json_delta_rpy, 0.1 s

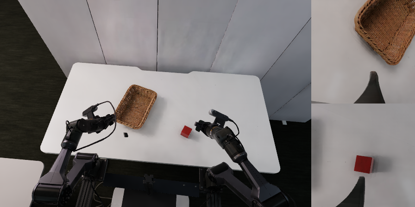R 199 -257 228, 50 7 -86, -27 -94 -23, 82. L 191 240 212, 47 -31 -82, 36 -78 51, 59. Camera -193 -22 1116, 50 3 -87, 9 -100 1

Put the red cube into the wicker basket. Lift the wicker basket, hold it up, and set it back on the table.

{"right": {"position": {"x": 4.2, "y": 6.9, "z": -9.3}, "rotation": {"roll": -0.4, "pitch": 1.7, "yaw": -0.9}, "grip": 0.82}, "left": {"position": {"x": 5.5, "y": -2.8, "z": -7.7}, "rotation": {"roll": -2.0, "pitch": 2.8, "yaw": 2.0}, "grip": 0.58}}
